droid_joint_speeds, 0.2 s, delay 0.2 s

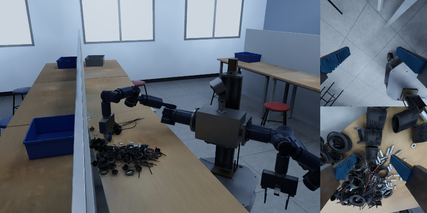R joints 25 54 150 42 114 -96 -109, 541 -588 79, 0 0 -100, -93 -36 0, 69. L joints -151 -50 138 -118 -72 118 -64, 469 436 -39, 11 2 -99, 2 -100 -2, 92. Torso joints 227. Base. Head -58 32. Camera 1686 485 871, -81 -48 -34, -51 86 0

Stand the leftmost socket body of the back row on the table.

[-0.01, -0.03, -0.01, 0.06, 0.00, 0.05, 0.05, 0.48, 0.00, 0.00, 0.00, 0.00, 0.00, 0.00, 0.00, 0.00, 0.000, 0.000, 0.000, 0.00, 0.00, 0.00]
